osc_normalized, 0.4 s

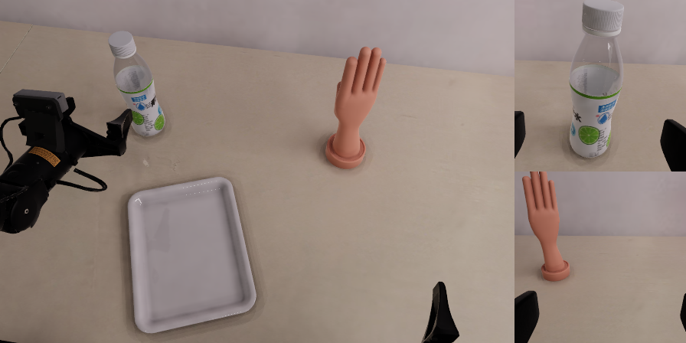R 176 -295 201, 98 6 -17, 5 -100 -1, 100. L 383 279 175, 96 -7 -28, -7 -100 2, 100. Camera -8 -58 694, 53 10 -84, 19 -98 0

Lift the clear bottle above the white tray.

[0.000, 0.000, 0.000, 0.000, 0.000, 0.000, -1.00, 0.048, -0.006, -0.068, 0.014, 0.017, 0.000, -1.00]
